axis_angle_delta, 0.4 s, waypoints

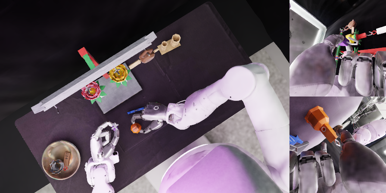R 344 81 72, -8 76 -64, -99 -10 1, 42, tips -55 -68 198, -51 -119 198, -27 -77 97, -7 -80 91, 11 -88 81. L 397 150 240, 10 -98 19, 99 7 -14, 12, tips -45 84 190, -45 105 190, -27 77 97, -6 80 92, 12 87 83. Camera 379 24 1045, 6 -5 -100, -58 -81 0

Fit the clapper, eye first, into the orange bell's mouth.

right position: -0.3 1.3 -0.4; rotation: -0.09 0.05 0.99 0.2; gripper: 4.4; thumb: 0.0 0.0 0.0; index: 0.0 0.1 0.0; middle: 0.0 0.0 0.0; ring: 0.0 0.0 0.0
left position: 0.0 0.0 0.0; gripper: 0.0; thumb: 0.0 0.0 0.0; ring: 0.0 0.0 0.0
